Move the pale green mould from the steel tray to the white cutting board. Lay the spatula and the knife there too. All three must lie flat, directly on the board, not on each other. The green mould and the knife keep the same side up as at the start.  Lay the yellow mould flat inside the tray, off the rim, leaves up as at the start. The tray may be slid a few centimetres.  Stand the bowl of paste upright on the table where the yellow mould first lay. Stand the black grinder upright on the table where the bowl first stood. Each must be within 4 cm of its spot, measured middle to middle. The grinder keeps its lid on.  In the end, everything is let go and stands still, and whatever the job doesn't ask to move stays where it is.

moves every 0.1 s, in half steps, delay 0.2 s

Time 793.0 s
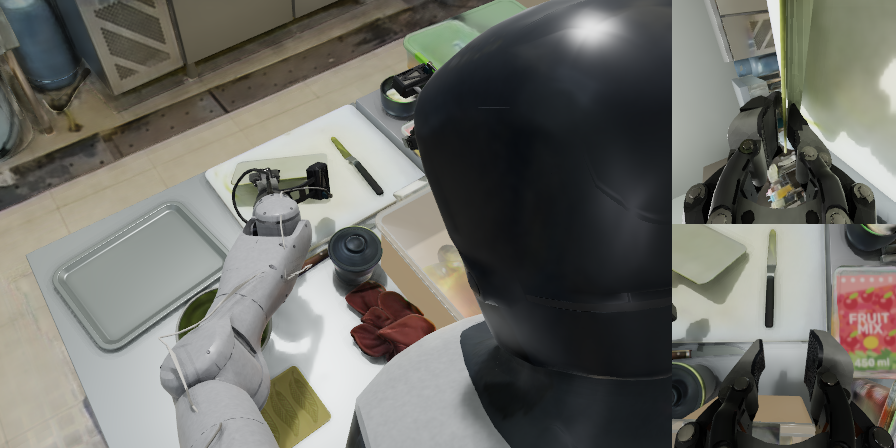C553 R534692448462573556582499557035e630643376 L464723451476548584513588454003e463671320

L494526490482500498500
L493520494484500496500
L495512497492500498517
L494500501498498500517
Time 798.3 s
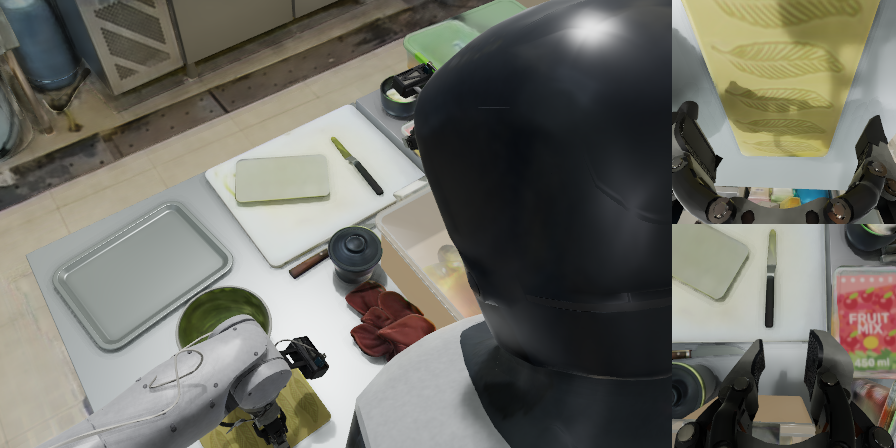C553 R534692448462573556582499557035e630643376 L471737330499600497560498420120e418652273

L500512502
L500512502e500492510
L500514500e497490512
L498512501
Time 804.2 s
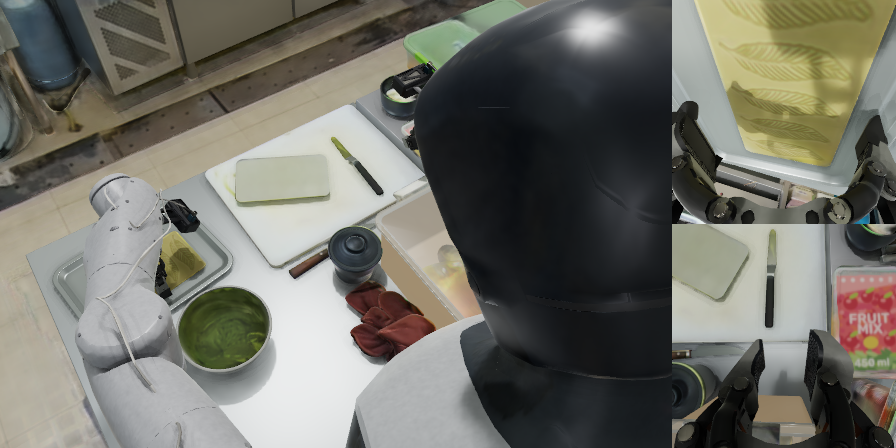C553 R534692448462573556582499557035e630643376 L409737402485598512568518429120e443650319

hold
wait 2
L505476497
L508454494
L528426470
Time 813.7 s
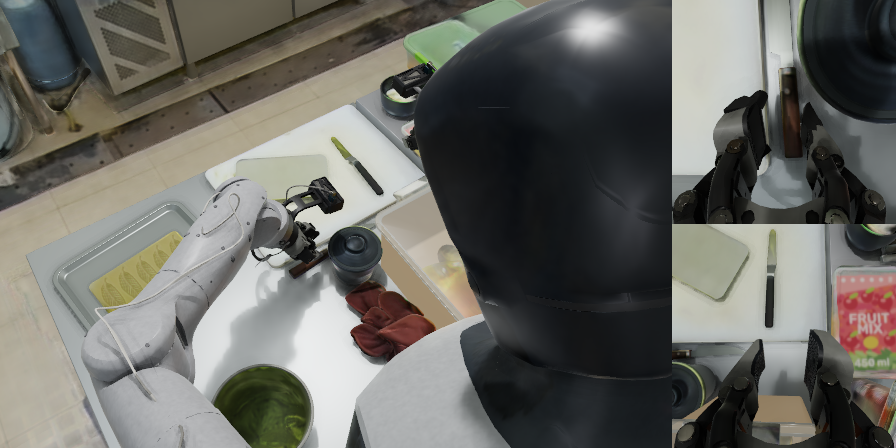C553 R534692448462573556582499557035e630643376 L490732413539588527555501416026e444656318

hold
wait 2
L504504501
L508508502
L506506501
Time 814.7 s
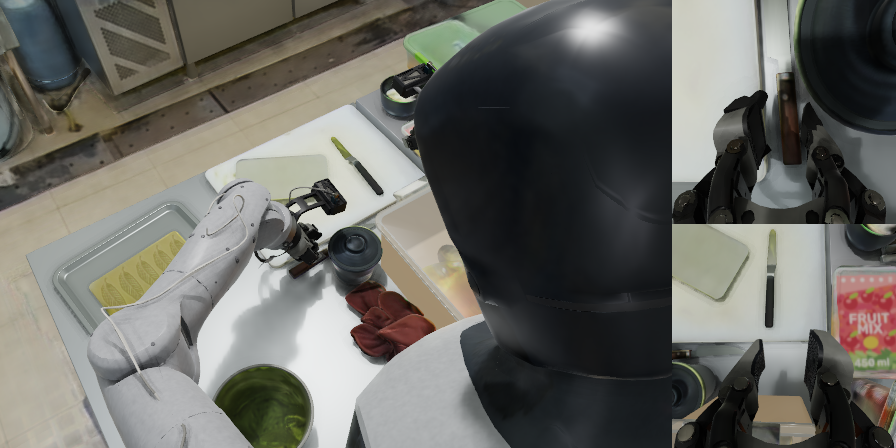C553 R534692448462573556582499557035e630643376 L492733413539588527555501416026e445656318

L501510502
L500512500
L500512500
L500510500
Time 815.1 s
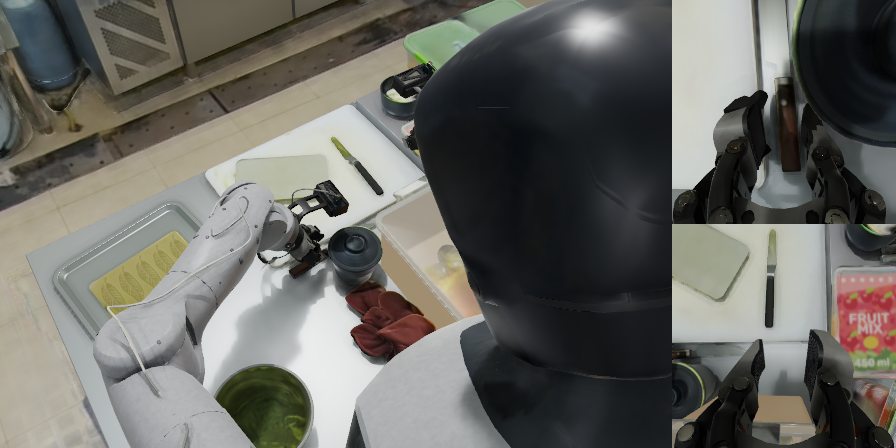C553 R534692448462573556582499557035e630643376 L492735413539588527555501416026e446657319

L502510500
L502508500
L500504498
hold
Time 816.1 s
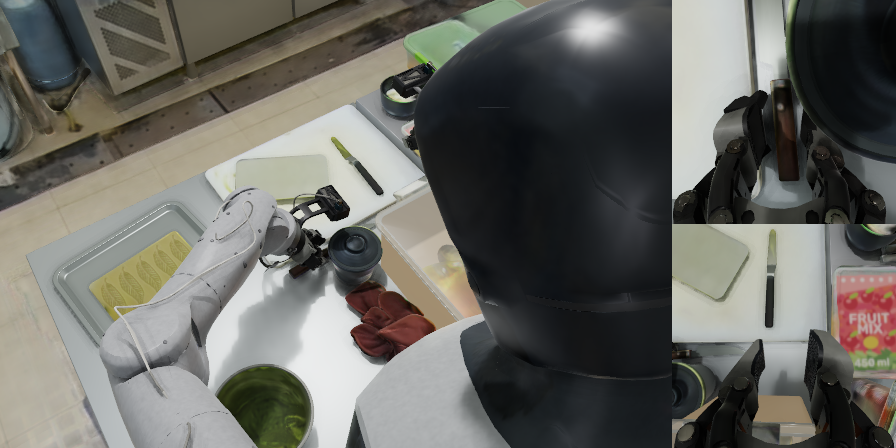C553 R534692448462573556582499557035e630643376 L493738413539588527555501416026e447658319

L500510500
L499514498
L499514496500498502474
L500500500500500500474
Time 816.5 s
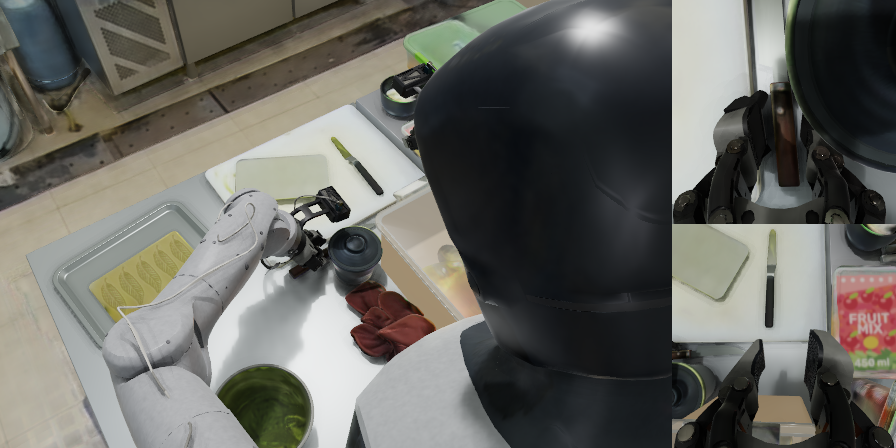C553 R534692448462573556582499557035e630643376 L493739414540588528555502416026e448659319

L500500500500500500482
L498502501500498500482
L498502501500498500482
hold
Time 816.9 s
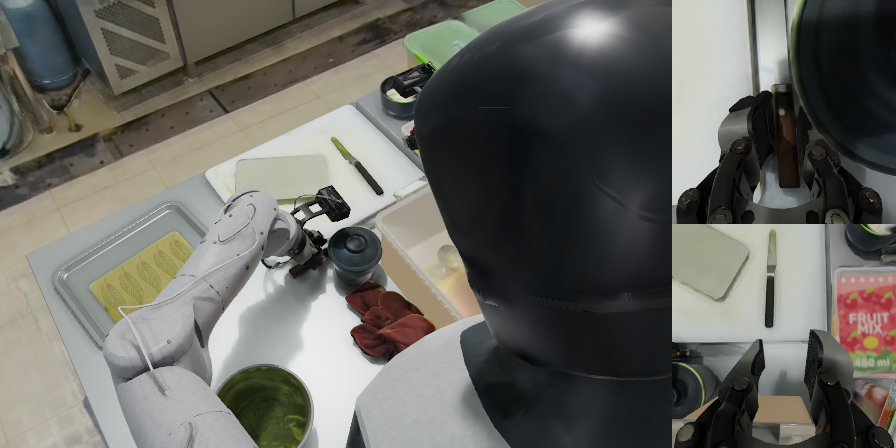C553 R534692448462573556582499557035e630643376 L493739414540587528555502417019e448659319

hold
L497484503
L494466507
L479454528
L464454545502498500490
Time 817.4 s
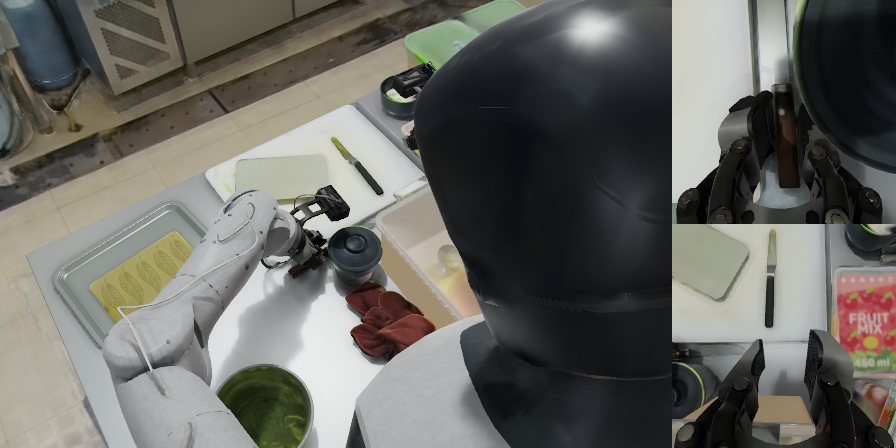C553 R534692448462573556582499557035e630643376 L493739414539588528556502417019e448659319

L455478551502494500490
L460498548502494500490
L470514532
L483518520
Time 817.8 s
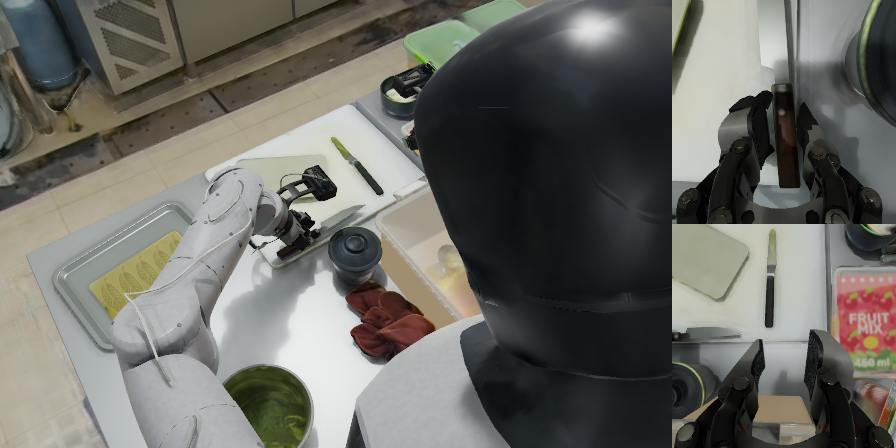C553 R534692448462573556582499557035e630643376 L486733421539587529557502418019e451655323

L494510509500500500518
L499502504500500500518
L500498502500500500515
L500498500
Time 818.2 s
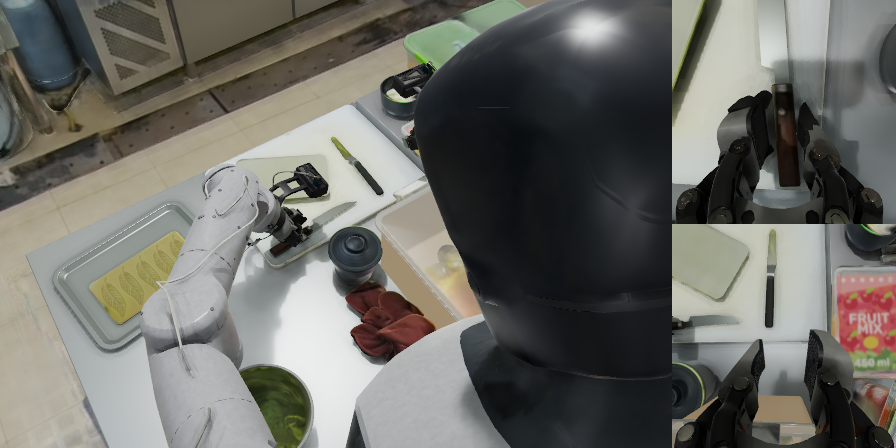C553 R534692448462573556582499557035e630643376 L483735425538588529558502419020e457656327

hold
hold
hold
hold
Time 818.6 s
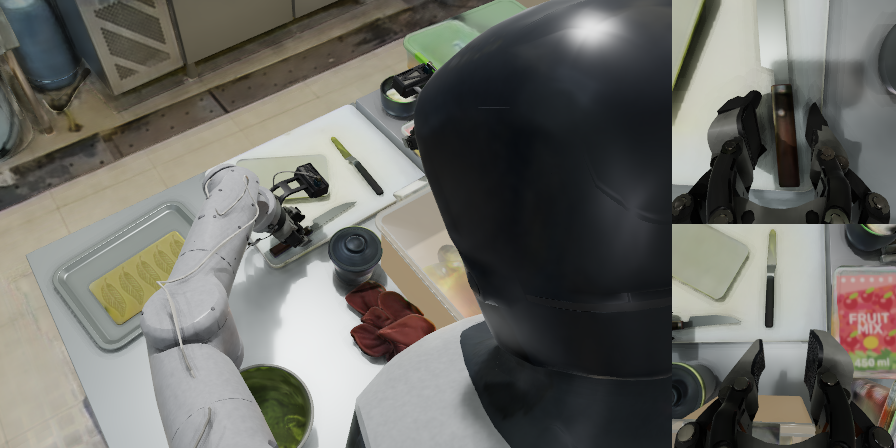C553 R534692448462573556582499557035e630643376 L483735425538588529558502418035e457655327

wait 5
L496476493500500500505
L491454485500500500505
L503426455502500499505
L518414424
L534436420501504494511
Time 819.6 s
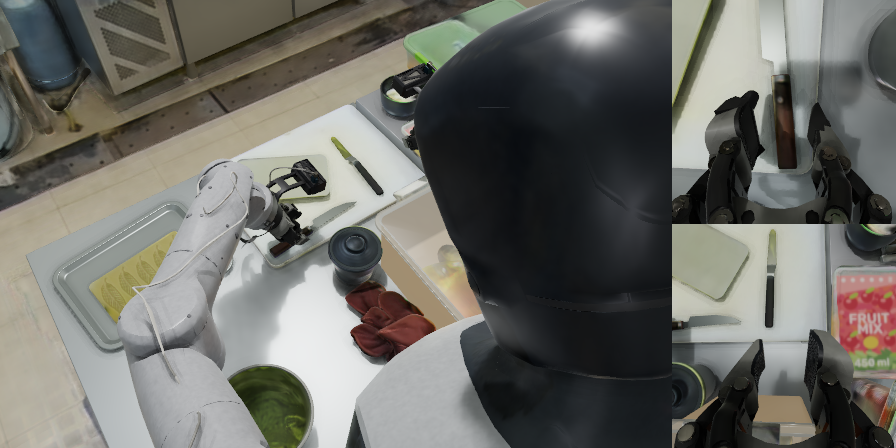C553 R534692448462573556582499557035e630643376 L482729422537588529559502419040e450654323

L542464438502504490510
L538488454502502482533
L534498461504502476528
L531504466504500474540
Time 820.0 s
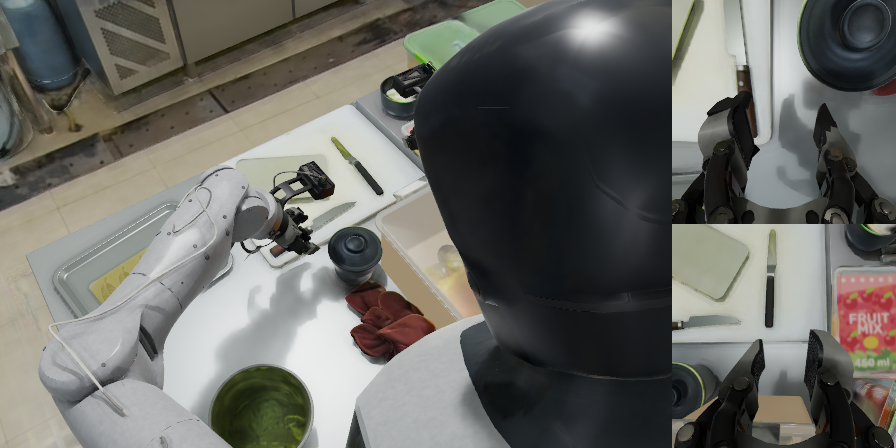C553 R534692448462573556582499557035e630643376 L488718409542585531558500419055e435652311

L535506467503500472530e489536462
L529506472502498476535e494534468
L527506476500498482522
L515504487500500490512
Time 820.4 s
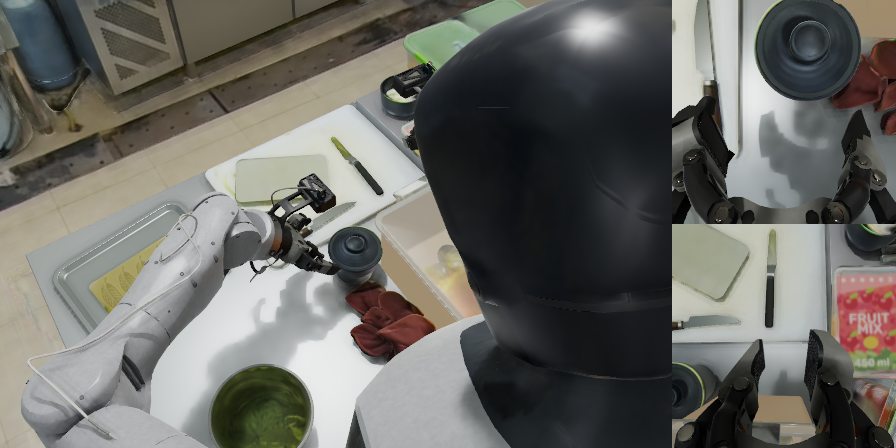C553 R534692448462573556582499557035e630643376 L494717403556576533557493418099e432656305

L505502495
hold
hold
hold
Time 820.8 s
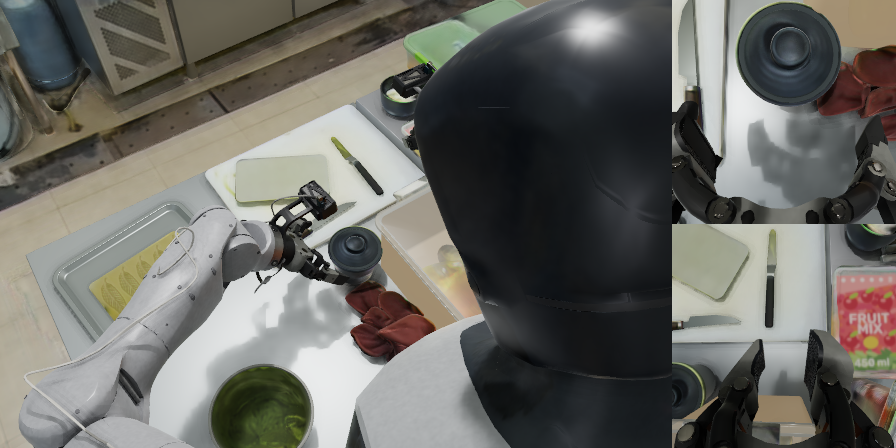C553 R534692448462573556582499557035e630643376 L497718400562571533557489419120e432659302

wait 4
L515518508
L530534513
L545548517
L546554522
L538546520
L531536516
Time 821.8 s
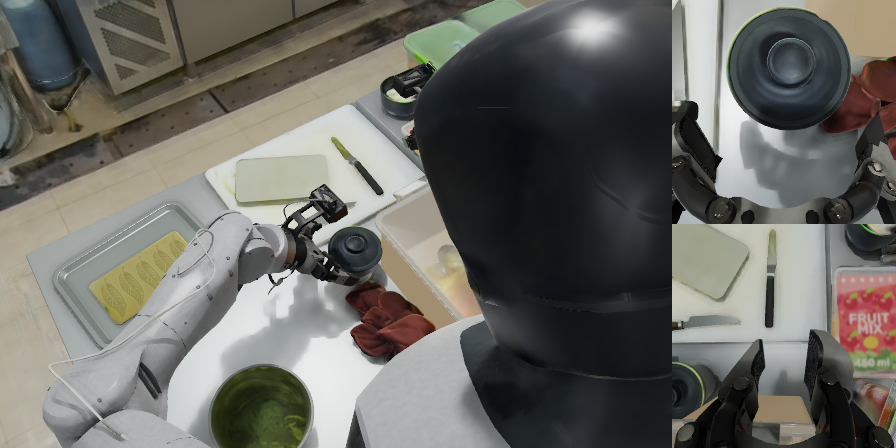C553 R534692448462573556582499557035e630643376 L503725404562571534557489419120e436662306

L517518508500500500491
L506506499500500500491
L500502500500500502482
L500502500500500500482
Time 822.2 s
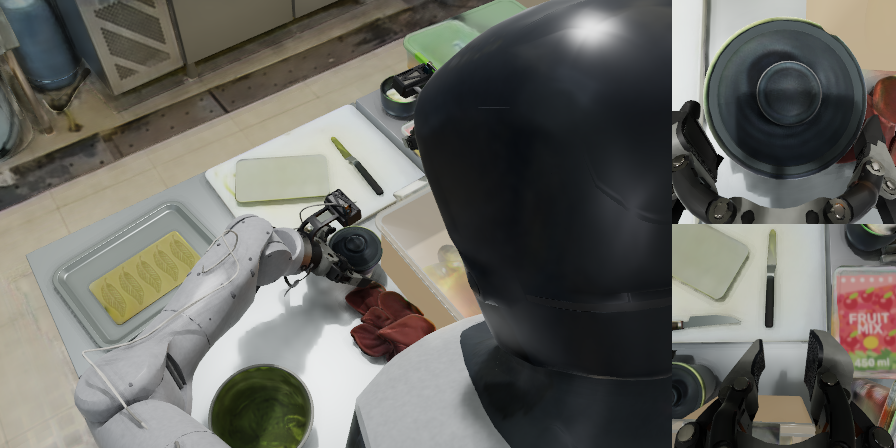C553 R534692448462573556582499557035e630643376 L508730406562571533557489419118e441665310

L502500500500500500482
L502500500500500500482
L502500500500500500491
L500500500500500500491
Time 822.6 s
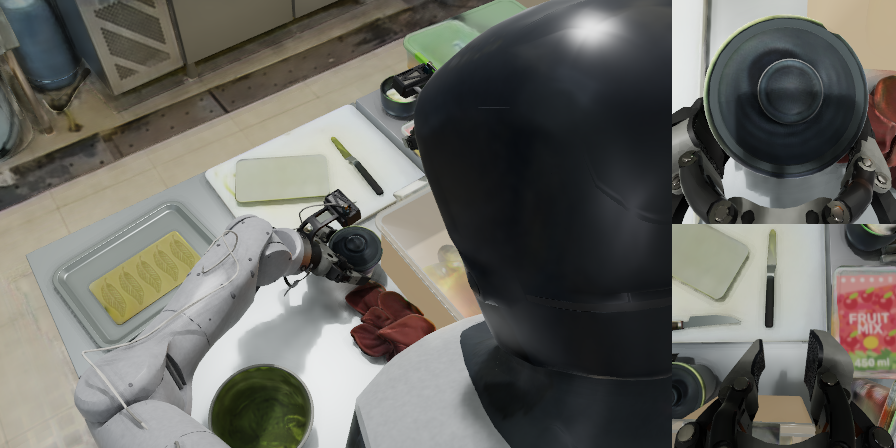C553 R534692448462573556582499557035e630643376 L508731406562571534557489419105e441665309

L500500498500500500491
hold
hold
hold
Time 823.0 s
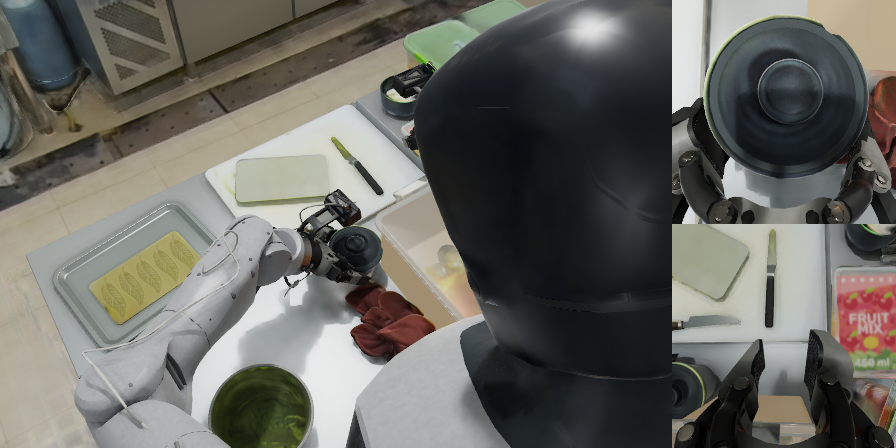C553 R534692448462573556582499557035e630643376 L508731406562571534557489419105e441665310

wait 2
L491484496
L484470490
L451462472
L425460455
L403478441
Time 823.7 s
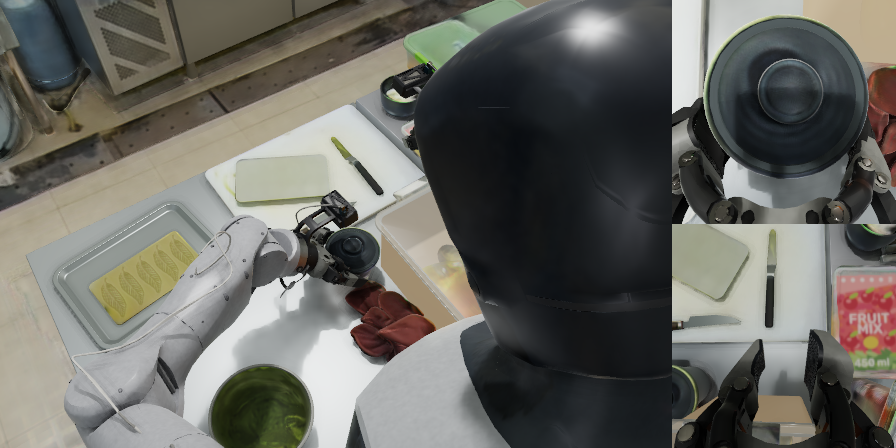C553 R534692448462573556582499557035e630643376 L505728403562572533557488419105e438664306

L402490437
L401500433e458492418
L399500432e467492418
L401500433
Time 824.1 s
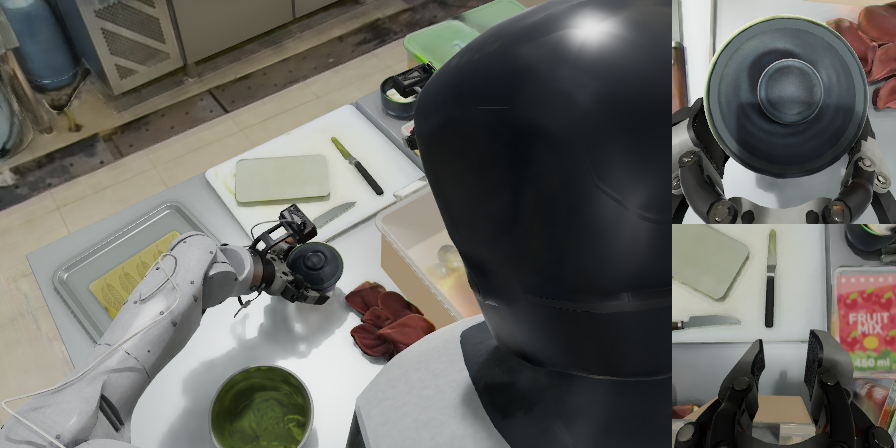C553 R534692448462573556582499557035e630643376 L489724393562571533557488418105e427659294

L401502435
L407504440
L415504444
L436506460
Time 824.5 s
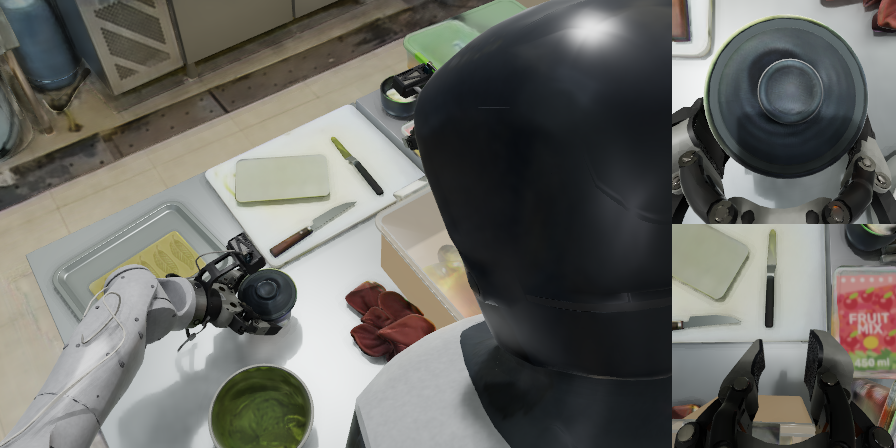C553 R534692448462573556582499557035e630643376 L469725378562571533557489418105e421656278

L455510475
L469512482
L469516482
L473516485
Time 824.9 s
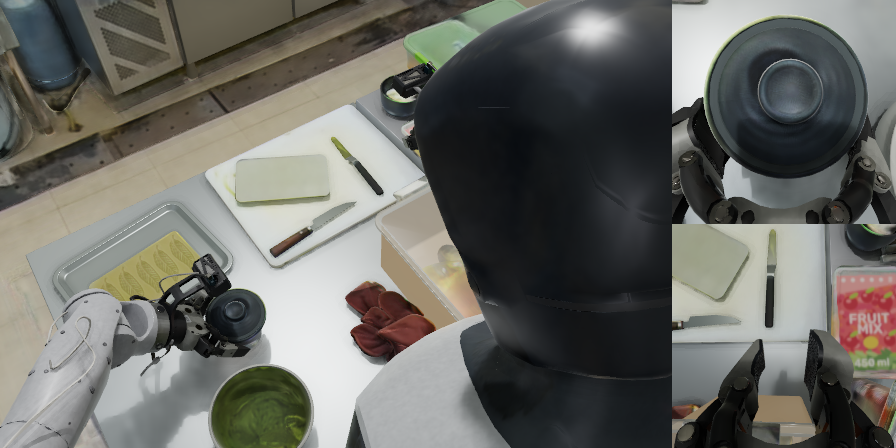C553 R534692448462573556582499557035e630643376 L455727369562571533557489418105e419653270

L476514488
L487506495
L494500501e497490503
L498498501500500500514e497490505
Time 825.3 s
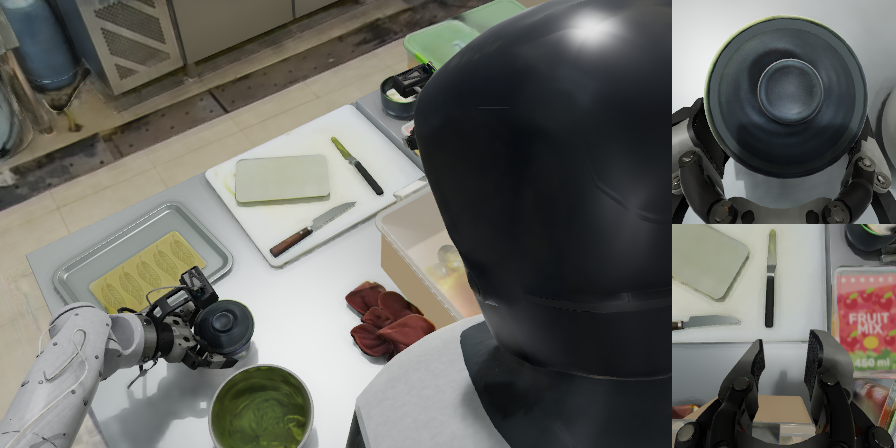C553 R534692448462573556582499557035e630643376 L450730365562571533557489419105e419653269

L498498501500500502513
L498498501500500500509
L498496501
L498500501
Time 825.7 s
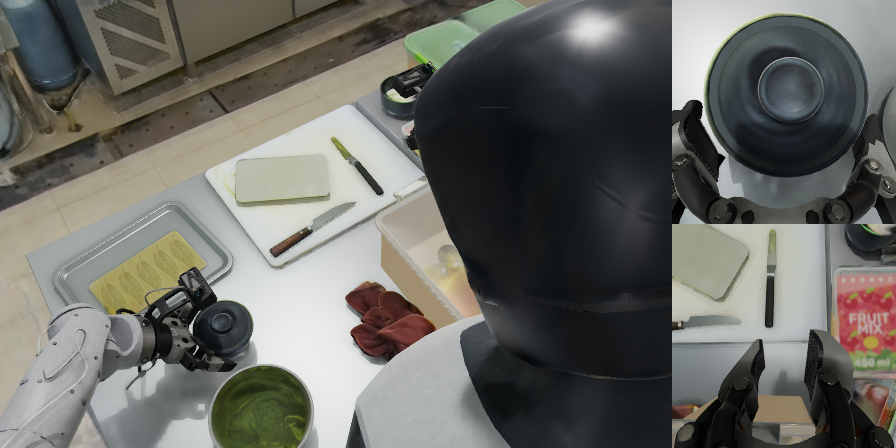C553 R534692448462573556582499557035e630643376 L450731365562571533557488419116e418652269

hold
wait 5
L495476497505496505500
L487452493510492509500
L478418488514486510500
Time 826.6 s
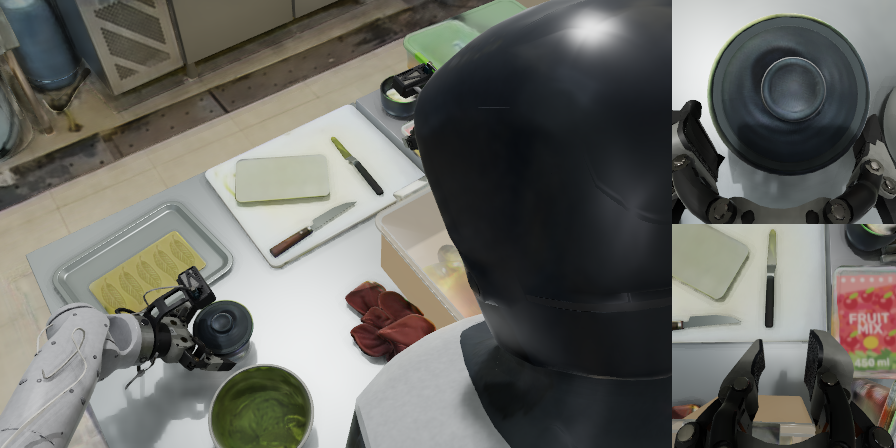C553 R534692448462573556582499557035e630643376 L449730365561572534558489419116e418651268

L473400485514482512500
L471388483512480511500
L473386483508478508500
L481414487507484506500
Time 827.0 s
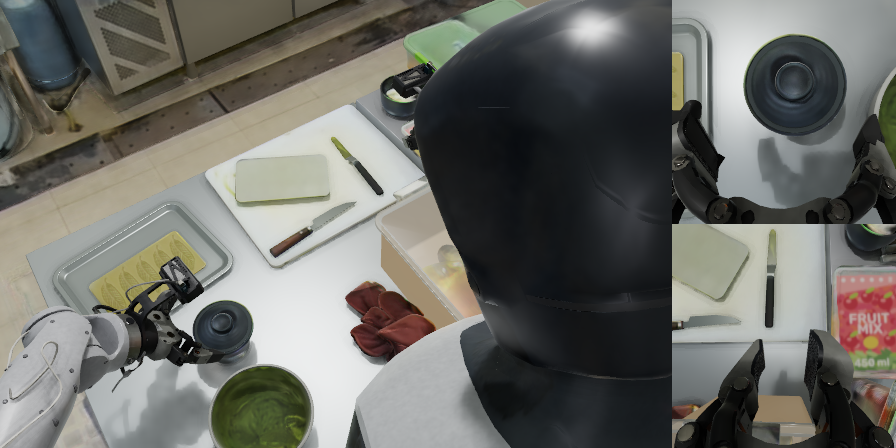C553 R534692448462573556582499557035e630643376 L444713363551572547567501426116e417641256

L488444491505490503500
L495476495
L498492500
hold
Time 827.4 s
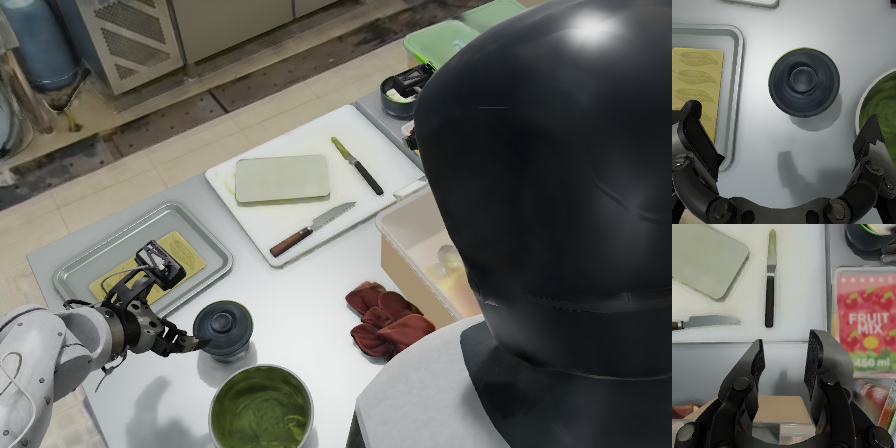C553 R534692448462573556582499557035e630643376 L441699361544572554574506433116e418632247

hold
hold
hold
hold
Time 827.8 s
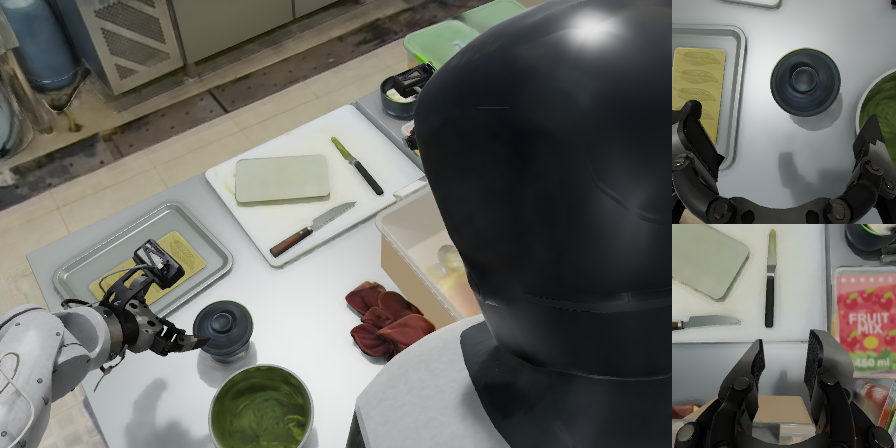C553 R534692448462573556582499557035e630643376 L440698361543572555574506433116e418632246

hold
hold
hold
hold
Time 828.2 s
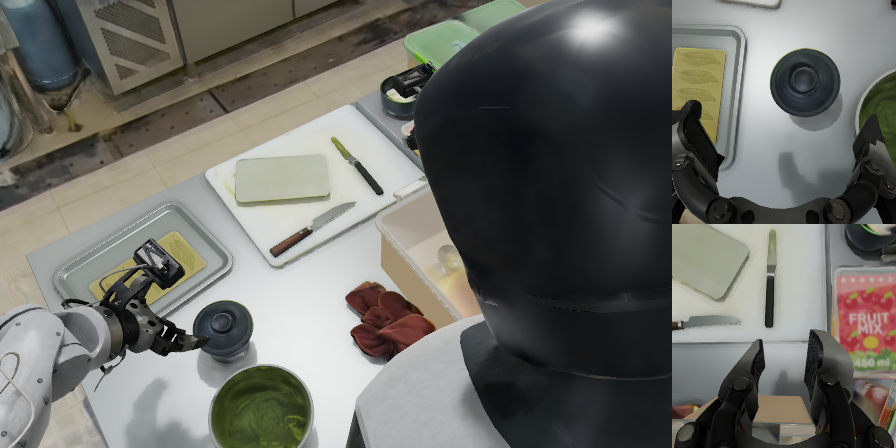C553 R534692448462573556582499557035e630643376 L440698361543572555574506433116e418632246

hold
hold
hold
hold
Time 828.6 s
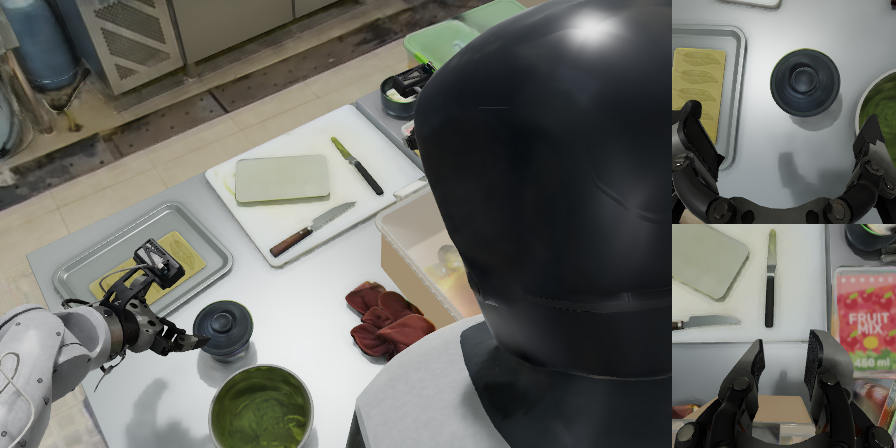C553 R534692448462573556582499557035e630643376 L440698361543572555574506433116e418632246

done
